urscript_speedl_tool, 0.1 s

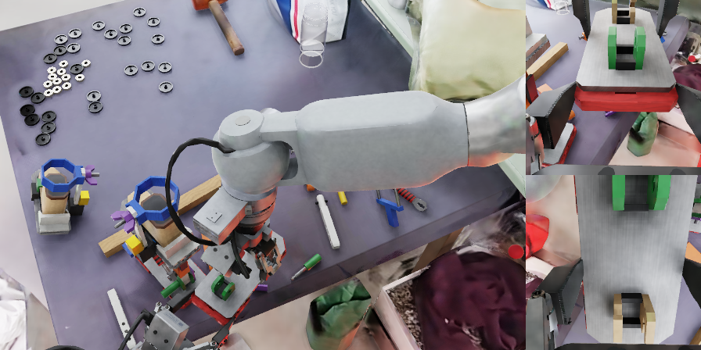R -31 837 366, -6 100 -7, -80 0 60, 76. L -79 840 301, 56 34 76, 80 0 -59, 80. Camera 1030, 0 84 55, 100 0 0

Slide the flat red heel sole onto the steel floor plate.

speedl(in_tool([-0.006, -0.001, 0.000, 0.00, 0.00, 0.00]), a=5) # right
rq_move(95) # right
speedl(in_tool([0.008, 0.000, 0.022, 0.00, 0.00, 0.00]), a=5) # left
rq_move(85) # left
